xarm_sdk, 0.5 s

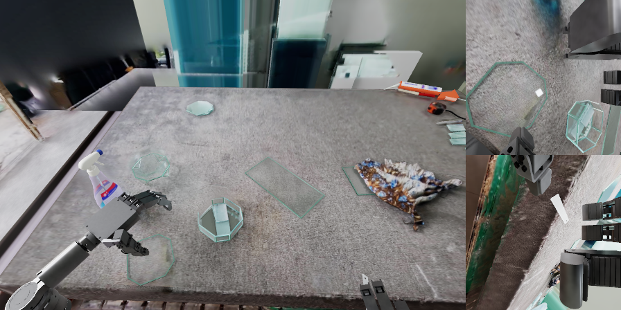R 196 -368 24, 63 -20 -75, -72 22 -66, 60, tips -59 -57 142, -74 -125 141, -50 -143 139, -6 -90 64. L 393 261 102, -6 -35 -94, 99 -15 -1, 123, tips -62 50 146, -92 187 127, -70 213 122, -11 105 32. Base. Camera 58 1 730, 73 0 -69, 0 -100 -1
right.set_servo_cartesian([195.9, -368.0, 24.4, -138.9, -0.1, -107.2])
right.set_gripper_position(408)
right.move_thumb(-58.5, -57.1, 142.3)
right.move_index(-74.0, -124.6, 140.6)
right.move_middle(-50.4, -143.5, 139.1)
right.move_ring(-5.6, -90.2, 64.2)
left.set_servo_cartesian([392.6, 261.1, 101.9, -179.4, 20.7, 81.6])
left.set_gripper_position(811)
left.move_thumb(-61.8, 49.6, 146.1)
left.move_index(-91.9, 187.4, 127.4)
left.move_middle(-70.1, 213.4, 122.0)
left.move_ring(-11.2, 104.8, 32.0)
base.move(0.0, 0.0, 0.0)

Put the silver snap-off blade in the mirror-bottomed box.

right.set_servo_cartesian([194.5, -366.7, 19.0, -138.0, 0.0, -107.0])
right.set_gripper_position(427)
right.move_index(-73.6, -123.7, 140.2)
right.move_ring(-5.7, -90.1, 63.8)
left.set_servo_cartesian([392.7, 261.0, 101.8, -179.5, 20.6, 81.6])
left.set_gripper_position(815)
left.move_thumb(-62.0, 50.0, 146.0)
left.move_index(-92.0, 187.5, 127.3)
left.move_middle(-70.0, 213.2, 122.1)
left.move_ring(-11.1, 104.8, 32.3)
